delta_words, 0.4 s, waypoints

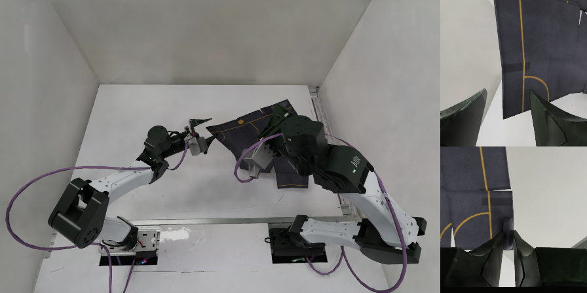R 166 498 389, -29 40 87, -64 -75 13, 12. L -9 684 459, 91 -7 41, 34 66 -67, 54. Camera 955, 3 87 49, 100 -3 0

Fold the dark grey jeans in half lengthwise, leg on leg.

R right 0 close 12 L near 1 tipaway 0 close 54
